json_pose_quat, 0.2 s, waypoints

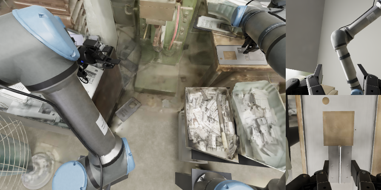R 711 -457 57, 0 1 -100, 100 6 0, 37. L 415 169 317, -29 -88 38, -12 -36 -93, 57. Camera 72 -2 761, 41 10 -91, 11 -99 -6
{"right": {"position": [0.711, -0.457, 0.057], "rotation": [0.001, -0.685, -0.729, -0.004], "gripper": 0.037}, "left": {"position": [0.415, 0.169, 0.317], "rotation": [0.133, -0.087, -0.551, 0.819], "gripper": 0.057}}

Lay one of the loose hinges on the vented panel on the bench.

{"right": {"position": [0.711, -0.459, 0.055], "rotation": [0.003, -0.683, -0.730, -0.004], "gripper": 0.000}, "left": {"rotation": [0.133, -0.090, -0.553, 0.818], "gripper": 0.056}}
